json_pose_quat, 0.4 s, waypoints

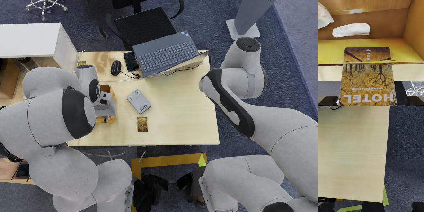R 330 -249 300, -2 1 -100, 1 -100 -1, 78. L 314 315 102, -56 2 -83, -5 -100 1, 68. Camera -45 35 1057, 40 -3 -92, -8 -100 0
{"right": {"position": [0.330, -0.249, 0.300], "rotation": [0.006, -1.000, -0.007, 0.009], "gripper": 0.078}, "left": {"position": [0.314, 0.315, 0.102], "rotation": [0.002, -0.956, 0.023, 0.292], "gripper": 0.068}}

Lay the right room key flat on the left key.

{"left": {"position": [0.315, 0.318, 0.103], "rotation": [0.006, -0.956, 0.024, 0.291]}}
